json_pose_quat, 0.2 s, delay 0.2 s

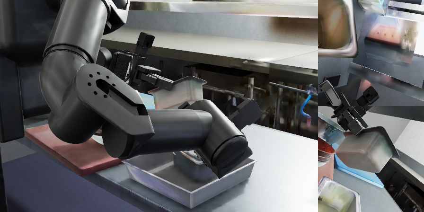R 256 -288 198, 56 82 -10, 42 -38 -83, 105. L 363 -105 250, 3 -99 -17, -97 -7 24, 12. Camera -495 -894 533, 69 67 -29, 70 -72 0
{"right": {"position": [0.256, -0.288, 0.198], "rotation": [0.555, -0.741, 0.003, -0.378], "gripper": 0.105}, "left": {"position": [0.363, -0.105, 0.250], "rotation": [0.503, 0.610, -0.459, 0.406], "gripper": 0.012}}

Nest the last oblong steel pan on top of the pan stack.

{"right": {"position": [0.224, -0.345, 0.190], "rotation": [0.481, -0.804, -0.021, -0.349], "gripper": 0.104}, "left": {"position": [0.352, -0.156, 0.220], "rotation": [0.350, 0.533, -0.697, 0.327], "gripper": 0.000}}
